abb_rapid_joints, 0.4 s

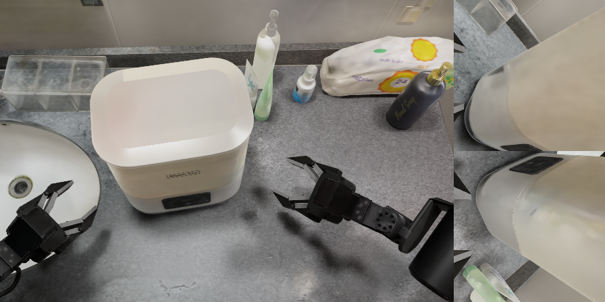R joints -7 -69 37 -126 -27 15 10, 403 -143 127, 55 66 -50, 83 -43 36, 56. L joints -21 93 -66 -131 41 -1 17, 364 239 125, 73 -46 -50, -66 -67 -34, 55. Camera 147 5 854, 39 -5 -92, -2 -100 4
T_ROB_R: MoveAbsJ [-7.2,-68.7,36.6,-126.0,-26.6,15.1,9.7], vmax, fine, tool0;
T_ROB_R: g_MoveTo 56.2;
T_ROB_L: MoveAbsJ [-20.6,93.1,-65.8,-131.2,40.9,-1.1,17.5], vmax, fine, tool0;
T_ROB_L: g_MoveTo 55.4;

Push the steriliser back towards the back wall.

T_ROB_R: MoveAbsJ [1.1,-50.0,37.8,-126.6,-35.5,26.0,-9.7], vmax, fine, tool0;
T_ROB_R: g_MoveTo 55.0;
T_ROB_L: MoveAbsJ [-14.6,73.4,-70.8,-130.2,50.7,-2.1,40.3], vmax, fine, tool0;
T_ROB_L: g_MoveTo 54.5;
